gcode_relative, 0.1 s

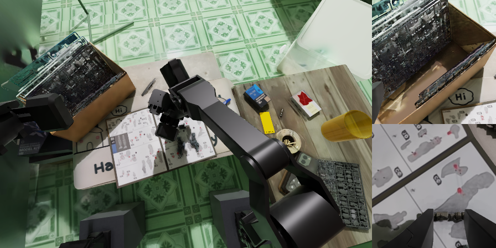R 374 -18 59, 18 40 -90, 91 -41 0, 21. L 352 230 280, 75 2 -66, 2 -100 0, 86. Camera 177 -56 584, 29 -4 -96, -13 -99 0

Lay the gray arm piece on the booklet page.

T1 G91 G1 X2.2 Y1.0 Z0.0 A-0.5 B-0.4 C0.9 S21.4
